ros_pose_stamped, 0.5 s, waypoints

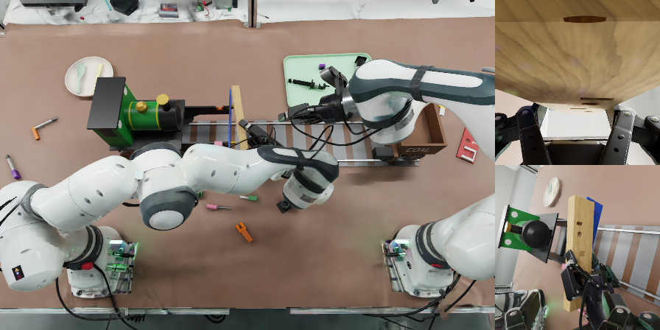R 326 -88 293, 10 79 -60, 27 -61 -75, 71. L 367 47 181, 65 76 8, -10 -2 99, 65. Camera -92 21 1039, 35 1 -94, 0 -100 -1
right_pose: {position: {x: 0.3257, y: -0.0879, z: 0.2927}, orientation: {x: -0.890, y: -0.100, z: -0.107, w: 0.432}}
right_gripper: {position: 0.0705}
left_pose: {position: {x: 0.3670, y: 0.0471, z: 0.1809}, orientation: {x: 0.214, y: 0.644, z: 0.681, w: 0.275}}
left_gripper: {position: 0.0645}

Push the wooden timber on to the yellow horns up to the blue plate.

right_pose: {position: {x: 0.3256, y: -0.0879, z: 0.2926}, orientation: {x: -0.890, y: -0.100, z: -0.107, w: 0.431}}
right_gripper: {position: 0.0703}
left_pose: {position: {x: 0.3808, y: 0.0469, z: 0.1517}, orientation: {x: 0.280, y: 0.653, z: 0.646, w: 0.281}}
left_gripper: {position: 0.0244}
